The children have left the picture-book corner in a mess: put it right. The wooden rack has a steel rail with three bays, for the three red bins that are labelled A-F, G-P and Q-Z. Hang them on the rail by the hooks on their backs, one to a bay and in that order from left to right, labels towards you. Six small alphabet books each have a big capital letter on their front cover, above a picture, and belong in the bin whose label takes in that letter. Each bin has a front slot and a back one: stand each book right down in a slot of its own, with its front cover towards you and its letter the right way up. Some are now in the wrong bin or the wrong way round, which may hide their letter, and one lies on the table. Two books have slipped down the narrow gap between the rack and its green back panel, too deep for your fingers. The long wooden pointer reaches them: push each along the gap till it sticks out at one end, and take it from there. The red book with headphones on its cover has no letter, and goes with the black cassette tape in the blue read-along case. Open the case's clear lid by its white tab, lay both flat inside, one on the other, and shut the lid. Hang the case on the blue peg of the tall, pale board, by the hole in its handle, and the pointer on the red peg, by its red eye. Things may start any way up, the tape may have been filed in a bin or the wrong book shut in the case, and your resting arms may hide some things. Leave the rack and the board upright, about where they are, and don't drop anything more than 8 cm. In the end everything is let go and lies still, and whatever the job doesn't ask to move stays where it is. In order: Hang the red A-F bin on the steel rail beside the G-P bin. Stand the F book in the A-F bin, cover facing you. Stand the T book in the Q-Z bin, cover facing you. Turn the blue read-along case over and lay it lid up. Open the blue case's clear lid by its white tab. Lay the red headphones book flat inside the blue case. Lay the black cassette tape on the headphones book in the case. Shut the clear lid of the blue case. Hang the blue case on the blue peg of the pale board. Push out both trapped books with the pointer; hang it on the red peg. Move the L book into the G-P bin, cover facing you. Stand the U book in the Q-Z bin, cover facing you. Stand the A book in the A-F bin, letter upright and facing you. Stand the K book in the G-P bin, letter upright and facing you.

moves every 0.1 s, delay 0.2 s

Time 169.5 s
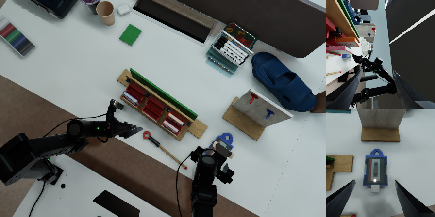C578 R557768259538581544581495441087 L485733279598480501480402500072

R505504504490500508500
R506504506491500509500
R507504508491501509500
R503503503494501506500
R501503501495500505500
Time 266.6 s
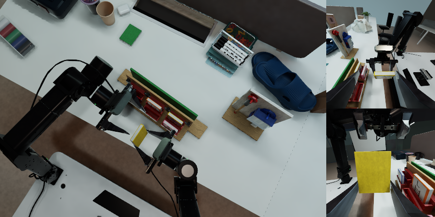C578 R486735272416493553553511584063 L485714281578532447448487416083

R508493502
R506495501
R505495502
R505495503
R506494503
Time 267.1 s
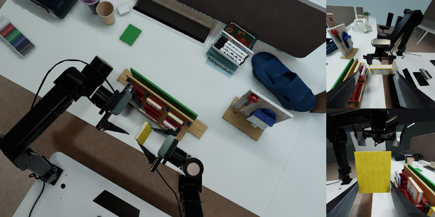C578 R489732273415493553552512585063 L485714281578532447448487416083

R506494503
R504496502
R502498500
R502499500
hold
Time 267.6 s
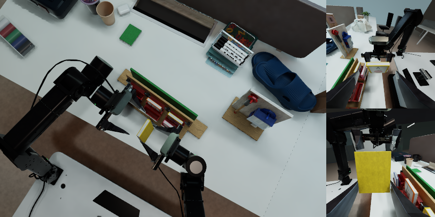C578 R490730274415493553552512585063 L485714281578532447448487416083

hold
hold
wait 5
L507504495
L514508489501499499500
L517509487
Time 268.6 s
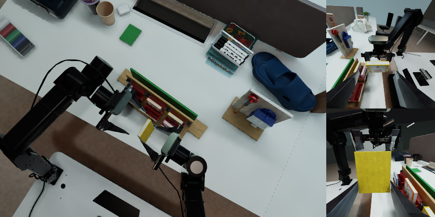C578 R491729274416493553552512584063 L485715280578532447448486416083

L517505490
L513504493
L510504494
L505500497501499499467
L502499499501499499467
